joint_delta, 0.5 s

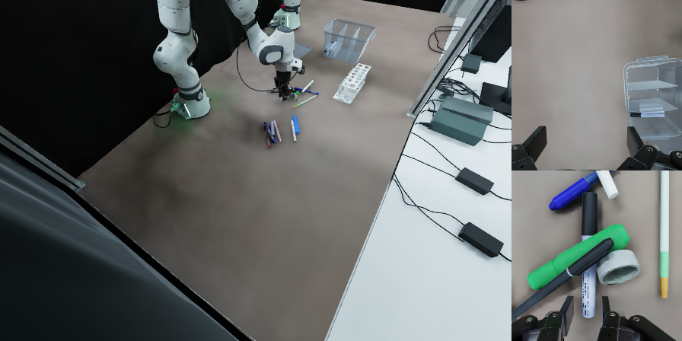R joints 15 18 23 -142 -20 158 -12, 363 -222 25, 1 0 -100, 91 -42 1, 34. L joints 5 -1 -9 -90 4 88 1, 550 524 478, -1 7 -100, -7 -99 -7, 88. Camera 854 -1146 862, -34 44 -83, 83 55 -6

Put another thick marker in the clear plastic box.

R506517494514497498507501
